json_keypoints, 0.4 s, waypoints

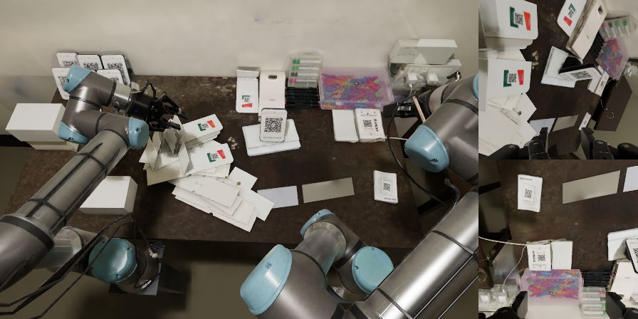R 368 -421 423, 48 -3 -88, 1 100 -2, 87. L 412 208 300, 5 -76 -64, 42 -57 71, 41. Camera -107 -8 1055, 46 3 -89, 4 -100 -1
{"right": {"points": [310.5, -418.4, 528.2, 367.7, -475.1, 424.3, 369.1, -367.8, 421.9]}, "left": {"points": [406.4, 299.1, 377.7, 425.2, 190.3, 321.8, 399.6, 224.9, 278.9]}}

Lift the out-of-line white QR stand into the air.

{"left": {"points": [299.6, 347.2, 341.3, 321.6, 232.4, 300.4, 318.8, 265.9, 249.9]}}
